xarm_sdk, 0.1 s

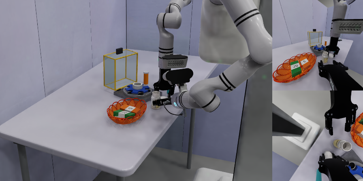R 217 -1 17, 0 0 -100, 85 53 0, 38. L 188 112 52, 61 -67 -43, -74 -67 0, 55. Camera -151 1232 592, 34 -85 -39, -93 -37 1
right.set_servo_cartesian([216.6, -0.9, 16.5, -179.9, 0.1, 122.2])
right.set_gripper_position(498)
left.set_servo_cartesian([187.7, 111.8, 51.9, 179.8, -64.5, -47.6])
left.set_gripper_position(736)

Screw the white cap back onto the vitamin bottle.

right.set_servo_cartesian([216.5, -1.1, 26.7, -180.0, 0.0, 122.3])
right.set_gripper_position(336)
left.set_servo_cartesian([195.2, 104.3, 45.5, 179.7, -64.6, -47.4])
left.set_gripper_position(738)
